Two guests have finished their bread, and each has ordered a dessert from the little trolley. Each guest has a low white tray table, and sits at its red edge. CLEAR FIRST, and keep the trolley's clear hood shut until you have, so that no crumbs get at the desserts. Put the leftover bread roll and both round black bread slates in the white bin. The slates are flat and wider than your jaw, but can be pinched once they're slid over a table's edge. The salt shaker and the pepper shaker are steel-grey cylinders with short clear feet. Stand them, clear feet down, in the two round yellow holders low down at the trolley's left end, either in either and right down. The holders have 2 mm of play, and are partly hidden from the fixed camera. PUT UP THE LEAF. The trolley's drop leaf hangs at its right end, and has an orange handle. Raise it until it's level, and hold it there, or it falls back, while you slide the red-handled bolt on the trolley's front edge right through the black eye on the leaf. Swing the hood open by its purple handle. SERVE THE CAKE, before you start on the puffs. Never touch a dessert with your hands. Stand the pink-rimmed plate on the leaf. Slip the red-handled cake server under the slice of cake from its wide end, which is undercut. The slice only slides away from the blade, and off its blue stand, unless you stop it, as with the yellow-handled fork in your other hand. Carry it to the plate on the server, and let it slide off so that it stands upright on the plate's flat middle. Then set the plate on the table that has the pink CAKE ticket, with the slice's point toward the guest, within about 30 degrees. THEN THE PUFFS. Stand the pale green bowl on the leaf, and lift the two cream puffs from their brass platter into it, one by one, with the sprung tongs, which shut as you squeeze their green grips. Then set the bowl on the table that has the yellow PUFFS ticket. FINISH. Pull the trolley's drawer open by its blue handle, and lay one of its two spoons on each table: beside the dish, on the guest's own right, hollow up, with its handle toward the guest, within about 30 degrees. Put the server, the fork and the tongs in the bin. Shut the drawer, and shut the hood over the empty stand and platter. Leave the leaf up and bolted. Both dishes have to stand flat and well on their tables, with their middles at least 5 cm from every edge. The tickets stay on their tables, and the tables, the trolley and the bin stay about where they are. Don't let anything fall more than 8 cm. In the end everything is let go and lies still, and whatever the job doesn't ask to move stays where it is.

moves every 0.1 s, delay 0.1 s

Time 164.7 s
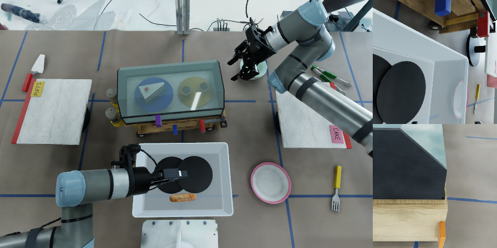C570 R541669366442581494489500599070 L494667267578560515559420511071

L524511527504499515500
L527511532504499518500
L528510537504499521500
L528508541504499523500
